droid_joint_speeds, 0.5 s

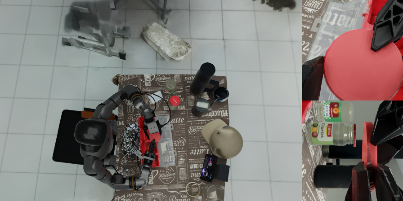R joints -40 -26 14 26 -54 -72 3, 290 29 147, 15 99 0, 0 0 100, 6. L joints -53 60 -18 -25 -64 72 -27, 292 58 154, 35 -69 -63, -89 -46 0, 64. Camera 296 -77 1476, -4 25 -97, 99 12 -1

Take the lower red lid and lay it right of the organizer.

[0.01, -0.01, 0.00, -0.01, 0.02, 0.00, 0.01, 1.00, 0.00, 0.02, 0.01, 0.00, -0.01, 0.00, -0.01, 0.00]
